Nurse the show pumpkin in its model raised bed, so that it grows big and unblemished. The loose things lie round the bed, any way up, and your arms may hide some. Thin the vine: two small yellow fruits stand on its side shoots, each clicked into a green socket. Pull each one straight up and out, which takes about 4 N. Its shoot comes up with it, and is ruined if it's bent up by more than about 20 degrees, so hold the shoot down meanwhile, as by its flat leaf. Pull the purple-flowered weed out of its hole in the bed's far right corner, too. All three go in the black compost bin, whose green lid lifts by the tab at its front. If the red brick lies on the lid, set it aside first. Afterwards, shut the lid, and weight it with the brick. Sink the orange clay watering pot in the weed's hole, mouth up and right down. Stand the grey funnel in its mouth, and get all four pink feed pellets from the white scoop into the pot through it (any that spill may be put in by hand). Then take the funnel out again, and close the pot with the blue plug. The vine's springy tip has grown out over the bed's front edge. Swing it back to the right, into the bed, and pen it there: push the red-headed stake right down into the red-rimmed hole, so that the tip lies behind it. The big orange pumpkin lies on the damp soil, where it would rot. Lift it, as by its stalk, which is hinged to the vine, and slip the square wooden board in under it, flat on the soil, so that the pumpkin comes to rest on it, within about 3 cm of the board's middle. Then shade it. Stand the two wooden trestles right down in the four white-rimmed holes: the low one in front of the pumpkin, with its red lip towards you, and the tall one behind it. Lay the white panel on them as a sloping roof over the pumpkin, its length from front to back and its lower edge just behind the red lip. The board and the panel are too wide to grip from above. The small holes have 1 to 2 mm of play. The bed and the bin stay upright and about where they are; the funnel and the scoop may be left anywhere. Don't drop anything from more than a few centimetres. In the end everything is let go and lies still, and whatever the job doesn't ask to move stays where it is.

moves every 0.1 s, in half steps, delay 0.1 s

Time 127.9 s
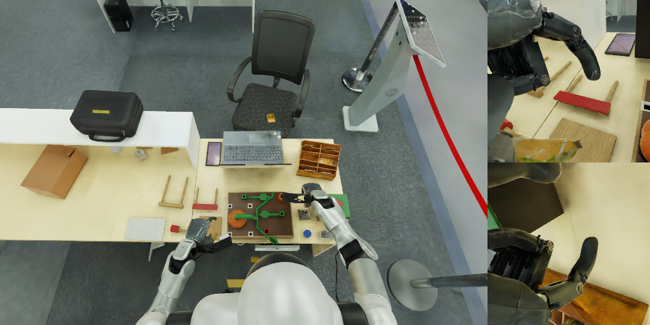C563 R577808357501599486495514599055e604747281 L467778315535592518511516402057e420761223

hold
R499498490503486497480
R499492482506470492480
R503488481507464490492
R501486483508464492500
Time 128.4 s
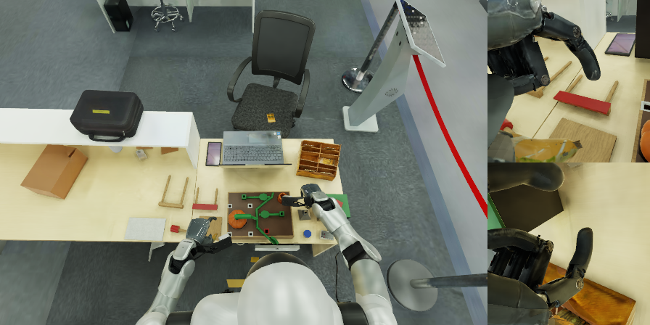C563 R576807355506599490481511598039e607747280 L467778315535592518511516402057e420761223

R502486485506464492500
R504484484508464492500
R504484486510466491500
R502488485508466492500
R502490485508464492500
